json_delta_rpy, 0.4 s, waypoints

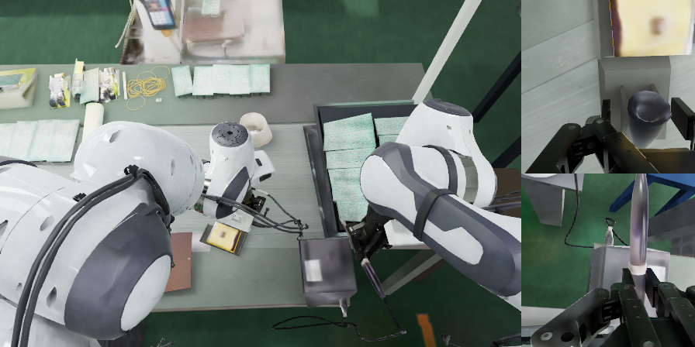R 236 -159 207, -37 20 -91, -14 95 27, 17. L 413 107 43, 0 1 -100, 36 93 1, 59. Camera 9 53 951, 49 0 -87, -1 -100 0

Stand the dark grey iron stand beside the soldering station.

{"right": {"position": {"x": -0.3, "y": -0.9, "z": -0.3}, "rotation": {"roll": 0.0, "pitch": 0.1, "yaw": 0.0}, "grip": 0.00}, "left": {"position": {"x": 2.0, "y": 0.0, "z": -8.0}, "rotation": {"roll": -0.9, "pitch": 0.0, "yaw": 0.5}, "grip": 0.68}}
